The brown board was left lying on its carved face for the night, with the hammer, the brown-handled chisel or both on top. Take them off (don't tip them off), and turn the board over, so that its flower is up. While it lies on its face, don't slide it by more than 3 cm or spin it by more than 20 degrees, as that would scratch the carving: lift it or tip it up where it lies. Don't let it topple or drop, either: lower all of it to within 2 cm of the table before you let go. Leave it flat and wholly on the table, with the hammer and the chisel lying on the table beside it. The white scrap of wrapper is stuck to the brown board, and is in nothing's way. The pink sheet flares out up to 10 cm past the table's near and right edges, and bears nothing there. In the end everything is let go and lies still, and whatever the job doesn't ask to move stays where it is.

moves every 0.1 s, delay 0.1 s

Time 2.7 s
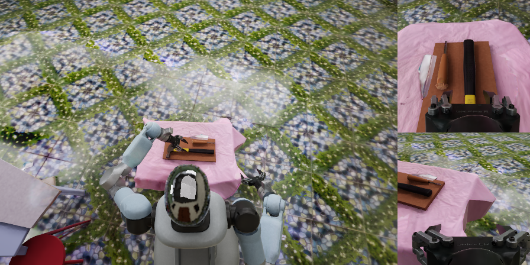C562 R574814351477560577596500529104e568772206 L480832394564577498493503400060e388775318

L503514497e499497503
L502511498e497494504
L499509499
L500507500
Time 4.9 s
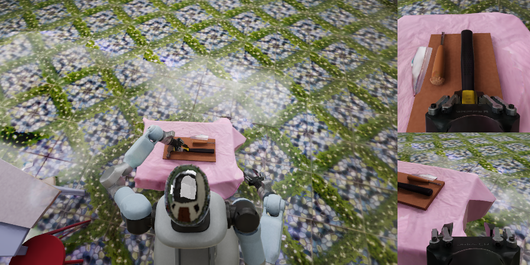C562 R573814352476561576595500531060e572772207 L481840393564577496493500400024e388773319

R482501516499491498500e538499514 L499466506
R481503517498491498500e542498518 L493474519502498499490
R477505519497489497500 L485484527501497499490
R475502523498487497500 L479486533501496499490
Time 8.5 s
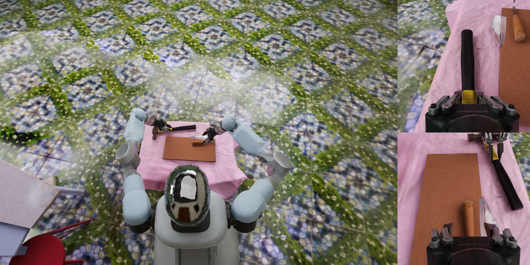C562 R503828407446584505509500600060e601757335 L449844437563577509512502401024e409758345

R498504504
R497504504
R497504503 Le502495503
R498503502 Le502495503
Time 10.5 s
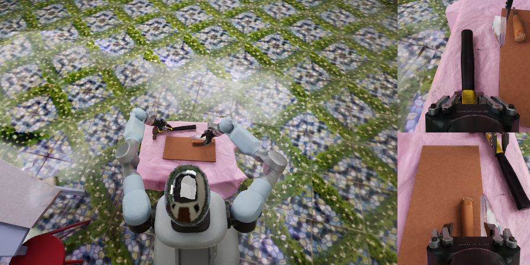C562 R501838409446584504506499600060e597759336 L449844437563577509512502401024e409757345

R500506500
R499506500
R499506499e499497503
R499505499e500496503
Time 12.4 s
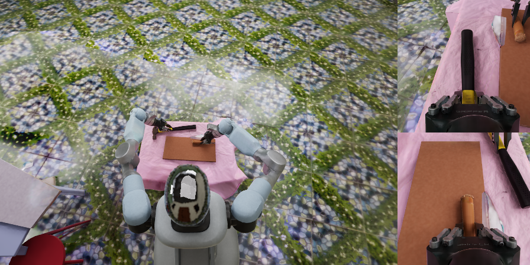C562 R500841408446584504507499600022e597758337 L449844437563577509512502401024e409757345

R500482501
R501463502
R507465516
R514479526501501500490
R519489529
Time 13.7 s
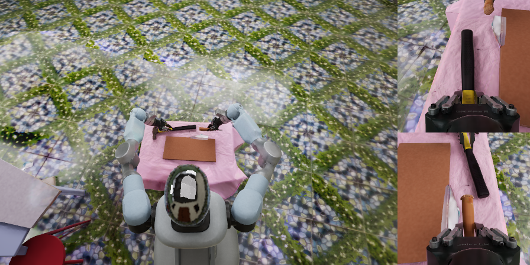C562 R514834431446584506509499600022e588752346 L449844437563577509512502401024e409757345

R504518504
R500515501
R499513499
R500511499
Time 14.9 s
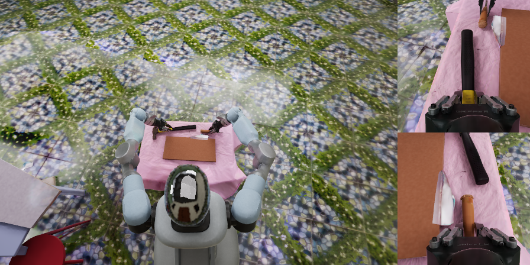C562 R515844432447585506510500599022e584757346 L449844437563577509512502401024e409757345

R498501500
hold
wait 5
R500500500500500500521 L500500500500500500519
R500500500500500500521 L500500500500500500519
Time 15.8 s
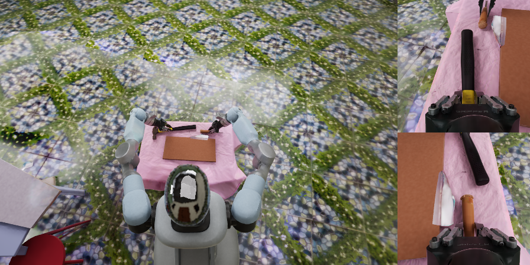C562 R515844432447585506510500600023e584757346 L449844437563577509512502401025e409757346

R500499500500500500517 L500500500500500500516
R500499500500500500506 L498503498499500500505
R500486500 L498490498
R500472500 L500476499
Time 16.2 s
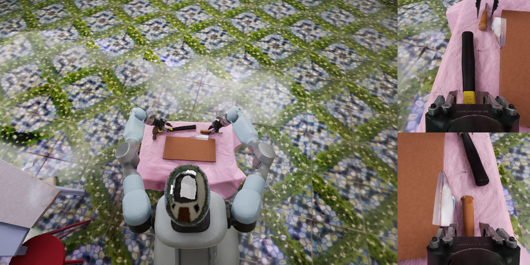C562 R515843431447585505510500599041e586756345 L449842437563577509513501401041e406755345

R507460493503499500500 L495463493501504502500
R513457484506498500500 L489459485501508503500
R523478469507498500500 L477479473500509504500
R526497458506497500500 L468500464500509504500
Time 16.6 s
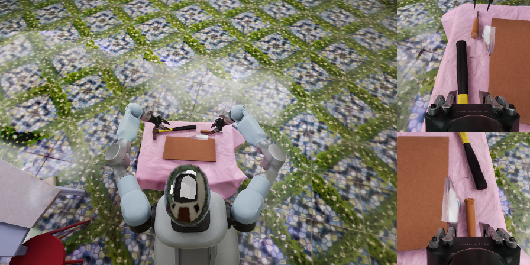C562 R522829427447584512510492599041e598753338 L444828432561579505505503400041e396752340

R525519456504497499500 L469520464499508504500
R517523466504497500500e523512465 L477528471499507503500
R511524475503497500500e513513475 L487527479499506502500e493501494
R509522483502499500500 L487525484499504503500e496499497
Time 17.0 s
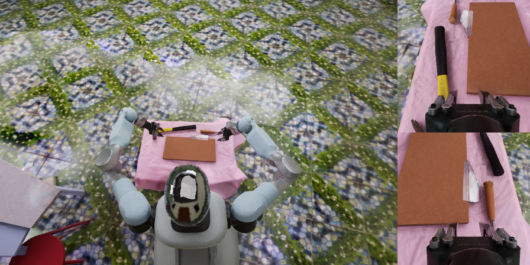C562 R531838414447584515506487599041e610755325 L435837419559581499495502400041e388753335

R504511492 L491515492500502503500
R501503496 L496505497
L499502498
L499502499
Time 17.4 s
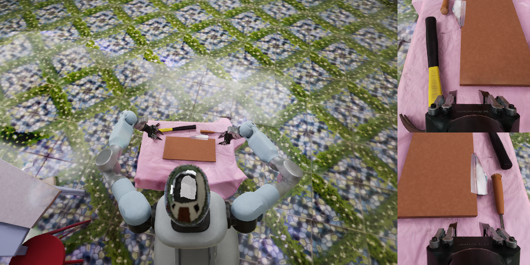C562 R532841412447584515506486599041e612756322 L433840418557582498493502400041e387752334

L498502499
L498502499
L499502499
L500501499
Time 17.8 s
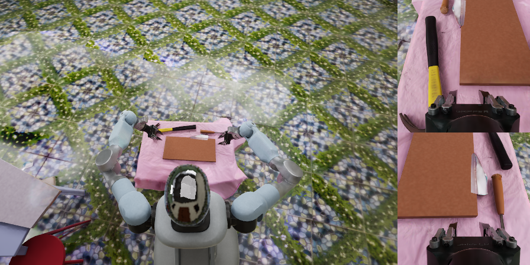C562 R532841411447584515506486599041e612756322 L432840418557582498493502400041e387752334

hold
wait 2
R499507501500500500460 L504507498500500500460
R497513502500500500460 L507514496500500500460
R497511500500500500470 L506511496499500500471
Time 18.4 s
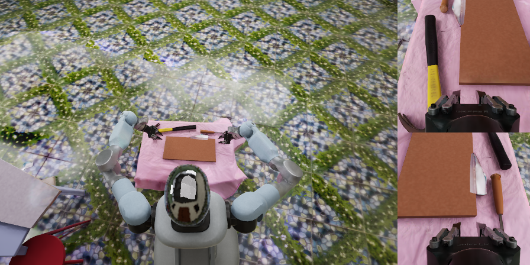C562 R532843412447584516506485599010e611757322 L433843417557582498493502400009e388753334

R496510499500500500490 L506508499499500500491
R494510500 L506507501
R494508499 L504506500
R494505499 L504503499
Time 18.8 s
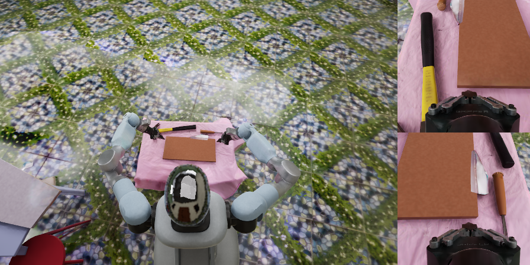C562 R530845412447583516506485599000e610759323 L436846416557582497493501400000e389754334

R493503500 L506501501e498494502
R492503500 L507500500e498493502
R493502499 L505499500
R492500499 L507499499
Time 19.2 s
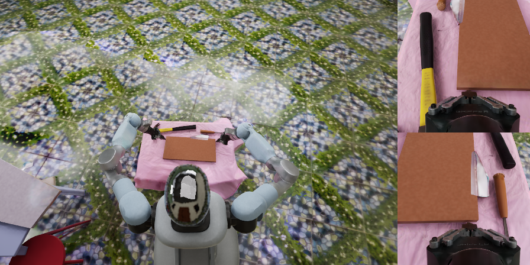C562 R529846413448584516507485599000e609759324 L437846417556583497494501400000e389753335

R490499499 L508498499
R488498499 L510497499
R487497499 L511497499
R487497498 L511497499
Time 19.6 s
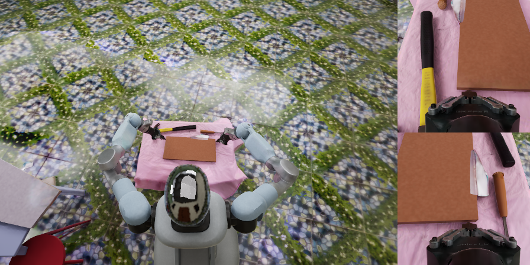C562 R529846413449584517507485599000e609759324 L437846417555583498495501400000e388753334

R487497498 L511497499
R487497498 L511497499
R487497498 L510497499
R487497498 L511497499
R487497498 L511497499
R487497498 L510497499
R487497498 L510497499
R487497498 L511497499
R487497498 L511497499
R487497498 L511497499
R487497498 L511497499
R487497498 L510497499
R483491498503498502500 L515491499504501498500
R479484498506498501500 L519485498507501497500
R478479495509497502500 L520479496509503496500
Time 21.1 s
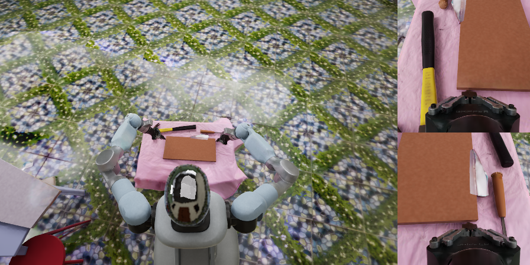C562 R529845414451585520508481598000e610759322 L437845417555584502496505400000e384752331

R477476495511497502500 L521476496511503496500
R477475492513497502500 L521475495514503496500
R477473490514496502500 L520473493515503495500
R477473486515495502500 L521472490515504495500
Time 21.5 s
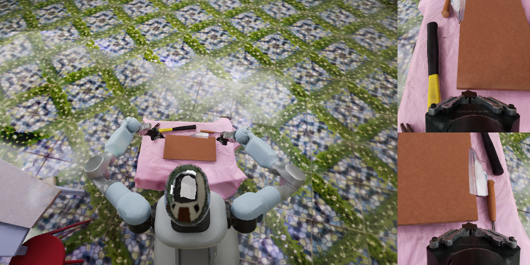C562 R529838414453580536508463593000e616757315 L437838416555582518496523403000e374749321

R477472485516496502500 L520471489516504496500
R477472483516496502500 L520470486517504495500
R476472481516495502500 L520470484517504495500
R476473478516495502500e510499474 L520471482518504495500
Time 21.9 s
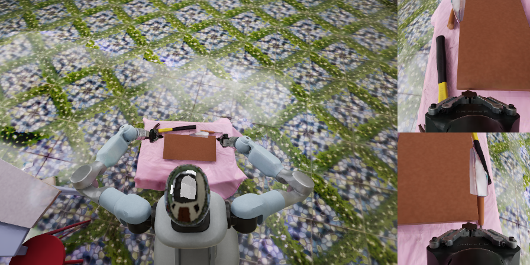C562 R528829412454570554506442581000e622754305 L437829414555575536496546411000e365745307

R477474477517496502500e509499474 L520471480519504495500
R477475474518496502500 L519473476519505496500
R477477472518496501500 L520474474518505496500
R478479470517496501500 L519476473518504495500e489491467
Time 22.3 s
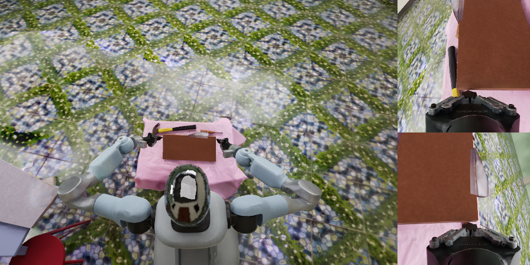C562 R528820406455553571504421561000e627751295 L436821409556562555495569428000e359740292

R479481469517496501500 L518477471518504495500e491490469
R481483468517496501500 L517480469518505495500
R482485467517496501500 L516481468518505495500
R483488466517496501500 L515484467517504495500
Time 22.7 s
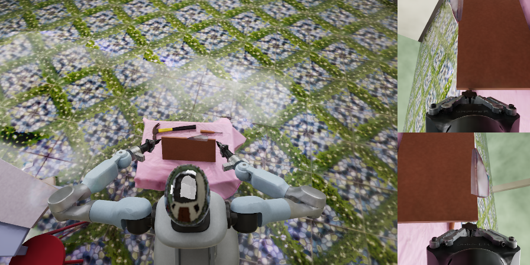C562 R527812398455532583501407537000e629749288 L436813401557543570495587450000e356735281

R485491466516496501500 L514486466517504496500
R486493466516497501500 L513489466517504496500
R488495468516497500500e496516486 L512491467516504495500
R489499479509497501500e496514489 L512495477509503496500
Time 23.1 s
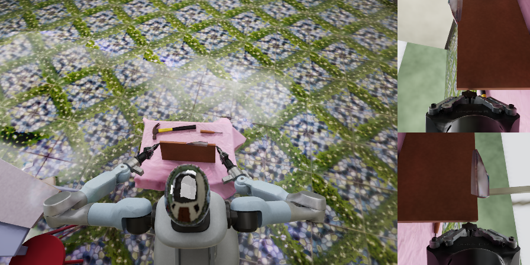C562 R526808387453510588499401511000e629750284 L435809391558522578495597476000e355730275

R490502482 L512497480502503497500
R490501480 L511497479499503498500
R491501479 L511497478499503498500
R491501483 L511497482500503498500
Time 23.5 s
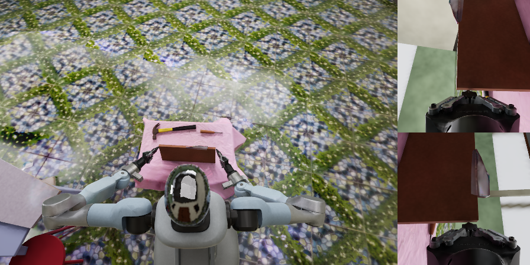C562 R526807382453507588500400508000e629751281 L435808386559520578496597478000e355729274

R491501486 L511497485499503498500
R492501487 L511498486499503498500
R492501487 L510498487499502498500
R492501488 L510498488
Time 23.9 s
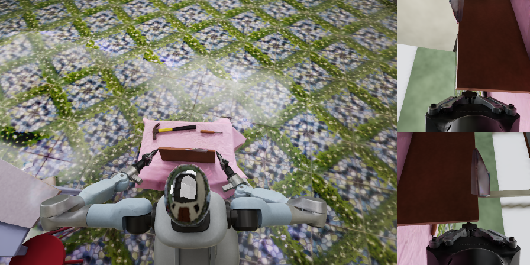C562 R526808378453507588500400508000e630749280 L435808383559520578496597478000e355727272

R492501489 L510497488500503498500
R493500489e499502492 L510497488500503498500
R493500490e499502492 L510497490
R493500493 L510497493
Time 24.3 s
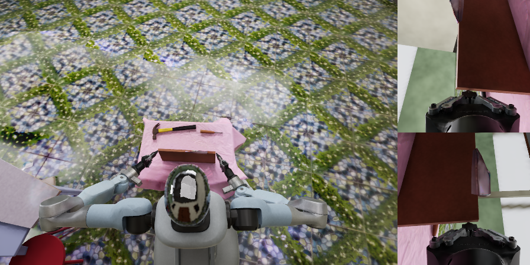C562 R526808376452508588500400509000e630749278 L435808380559520578496597478000e354726272

R493500495 L510497494
R493500495 L510497494
R493500496 L510497495
R493500496 L510497495
R493500496 L510497495
R493500496 L510497495
R493500496 L510497495
R493500496 L510497495
R493500496 L510497495
R493500496 L510497495
R493500496 L510497495
R493500496 L510497495
R495500499498499501500 L507499499499501499500
R498500503498500500500 L503500502498500500500
R497500502 L498499502
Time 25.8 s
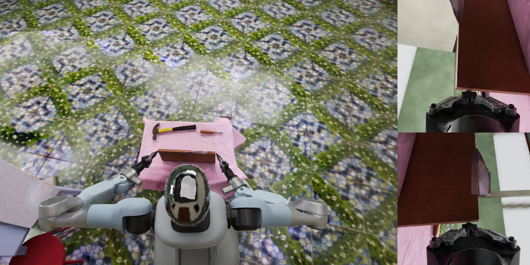C562 R526808376453509588500401510000e630749278 L435809380559521578496597476000e354725272

R497500500 L492497501
R497500499 L493498502
R498500499 L495499503
R498500499 L498498502
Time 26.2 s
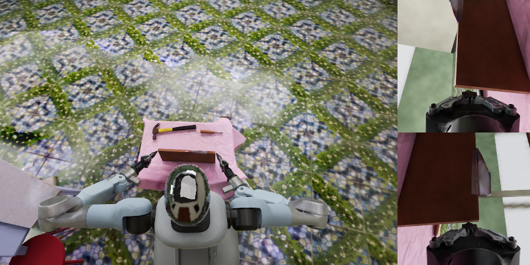C562 R526808376453509588500401510000e630749278 L433809380560522577497597475000e354725271

L499497502
L499497502
L499497502
L499498501
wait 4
L496492500494500501540
R499500500 L493484500489500501540
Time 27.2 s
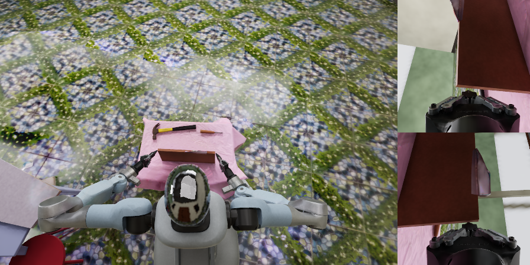C562 R525808376452509587500401510000e630749278 L432808380560525576496596471008e355722269

L494470502484500501539
L497465501479501501520
L505459501477501501508
L512461501474501502500
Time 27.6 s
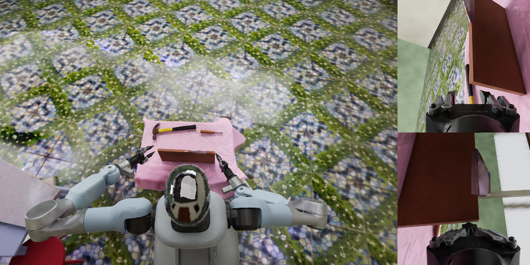C562 R525808376452509587500401511000e630749278 L430798379559549564497581442047e355714264

L527468499474502502500
R500500501 L536474500474502502500
R499500501 L552485498474502501500
Re499503494 L557492500475501500500
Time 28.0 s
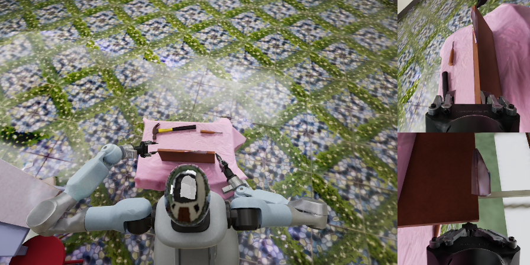C562 R525808376452509587500401511000e630750278 L443790378558572538494549413047e356725274

Re499503494 L562501497475501500500
L560506499475500500500e533561581
L555515498478501500500e537546569
L549521498480500499500
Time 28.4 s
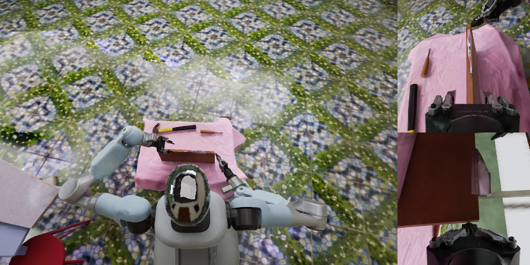C562 R525808376452509587500401511000e630750277 L468793376559580509494515401047e364747302

R500500500 L535530498486500501500
L526534499492500501500
R499500500 L514532498496500500500
L508528497e502501502
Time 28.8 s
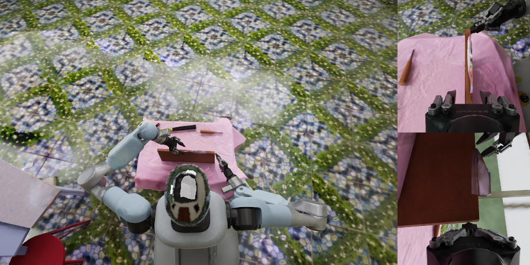C562 R525808376452509587500401511000e630751276 L479805376559581498493502400047e372754314

L503516498e499496501
Re499503495 L499506498
Re499503495 L499501500
hold
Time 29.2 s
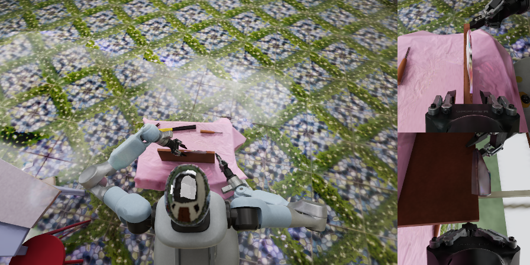C562 R525808376452509587500401511000e630751276 L480808375559581497493502400047e372754315

hold
hold
hold
hold
hold
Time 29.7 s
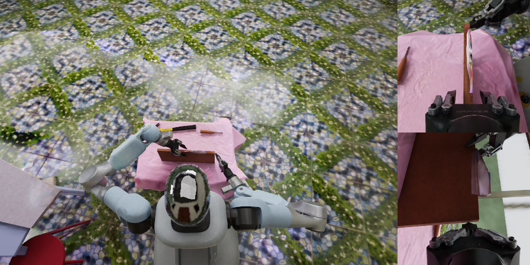C562 R525808376452509587500401511000e629751275 L480809375559581497493501400047e372754315

L500501500500500501492
L500500500500500501492
L501499500500500500483
L501500500500500500483
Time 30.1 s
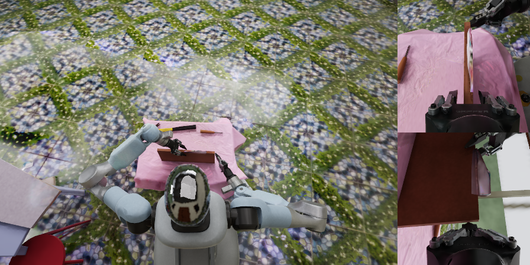C562 R525808376452509587500401511000e629751275 L479809376558581498494501400036e372754315

L501500500500500500483
L501500500500500500483
L500500500500500500485
L500500500500500500487
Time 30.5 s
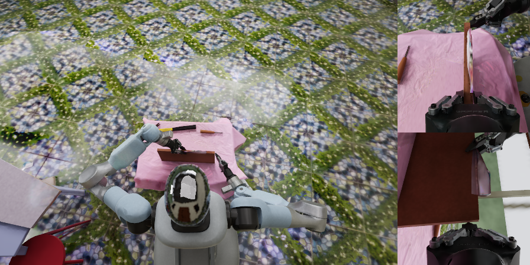C562 R525808376452509587500401511000e629751275 L480809376558581498494502400015e372754315

L500500500500500500489
L500500500500500500493
L500500499500500500493
R509500499 L500498500503500499493
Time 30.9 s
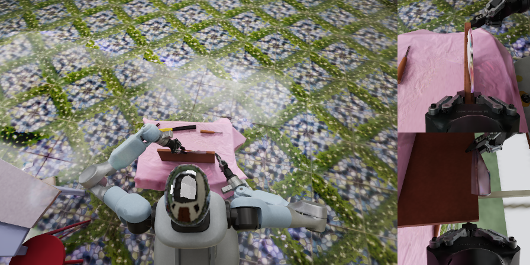C562 R525808376452509587500401511000e630750275 L480809376558581498494502400015e372754314

R518500498 L500496501506500499490
R524502499 L501495503513500499490
R525503499 L501495505518500499490
R525502499 L501498502519501498490
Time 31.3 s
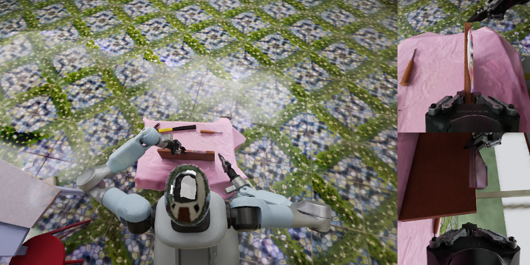C562 R532807376452509587501401510000e631744275 L479809377558580511495518402015e369754309

R525502499 L503500500519501497490
R524502499 L503502500519501498490
R524503500 L503504499519501498490
R516503500 L503506499519501498490
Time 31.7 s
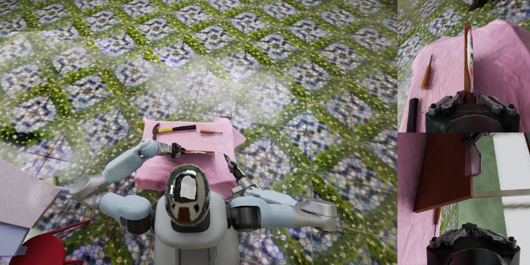C562 R540807375452509587501401510000e633738275 L480811379559573533495545411015e365754299

R508502501 L503509498518501498490
R503501501 L504511498518501497490
R503501501 L503514498518501498490
R503501501 L502518498517501498490
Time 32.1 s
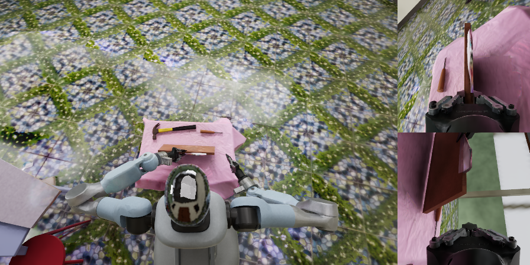C562 R541807375452509587501401510000e633736275 L480816380560561552495568427015e362755290

R503501501 L503518498516501498490
R503501501 L501521499513500498490
R502500501 L502522500511500498490
L501526500507500499490
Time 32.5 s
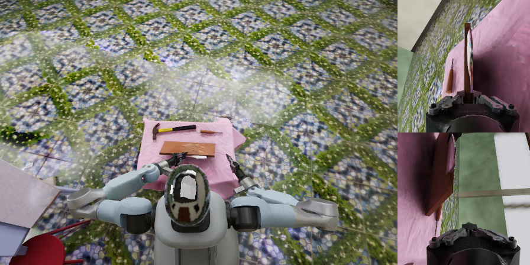C562 R542808375452509587500401511000e633736275 L481823381562546563496582444015e363758286

L499530499503500500490
L497534498498500501490
L494536497495500502490
L493531498496499502488
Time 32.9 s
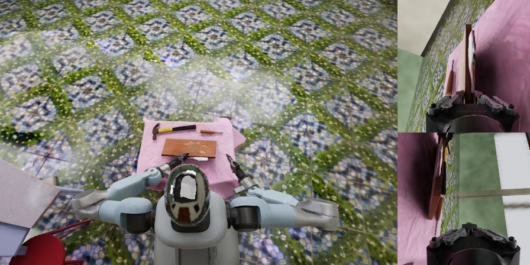C562 R542808375452509587500401511000e633736275 L483830382564543564497584446020e365763286

L493527498496499502487e504509497
L493524498496499503486
L493520499496499502485
L494517500497499502485
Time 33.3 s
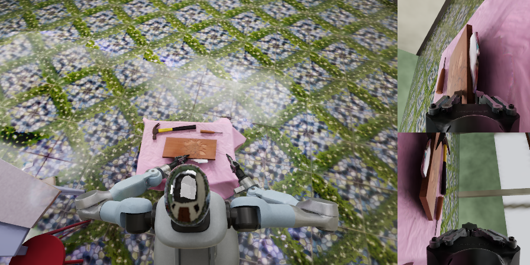C562 R542808375452509587500401511000e633736275 L482836381563545563496583444025e367765286

L494516500497499502492
L494515499497499502492
L494515498497499502492
L495515498497499501490
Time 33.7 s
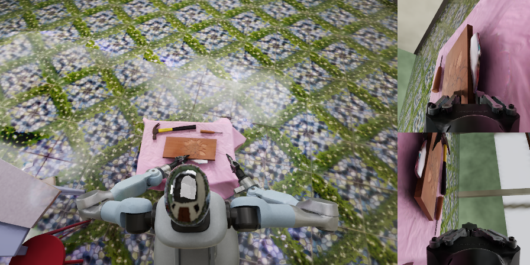C562 R542808375452509587500401511000e633736275 L482839382563547562496582443026e368767286

L495514498497499501490
L495511498
L495509498
L495509498
